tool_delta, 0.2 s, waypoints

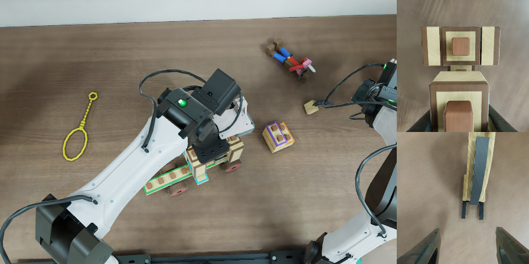R 483 816 415, 39 74 55, 81 0 -58, 42. L 33 704 237, 24 97 11, 41 0 -91, 31. Camera 896, 0 94 35, 100 0 0

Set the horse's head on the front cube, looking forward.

R523508511497505503501 L500500500500500500469
